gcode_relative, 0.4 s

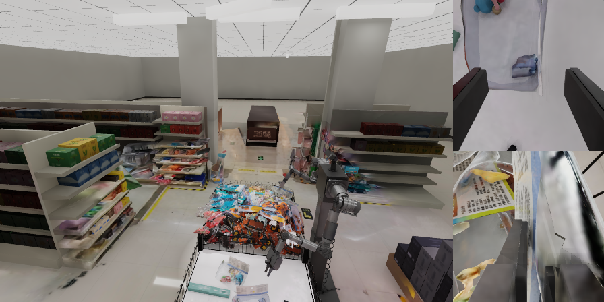R 377 -587 199, 38 -16 -91, -38 -92 1, 5. L 557 682 201, 39 40 -83, 29 -91 -30, 44. Camera 668 1935 1596, 14 -93 -34, -99 -15 0

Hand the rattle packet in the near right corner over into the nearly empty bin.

T1 G91 G1 X-0.2 Y5.2 Z15.8 A0.0 B0.0 C0.0 S0.0
T2 G91 G1 X0.3 Y0.0 Z20.8 A0.0 B0.0 C0.0 S45.3
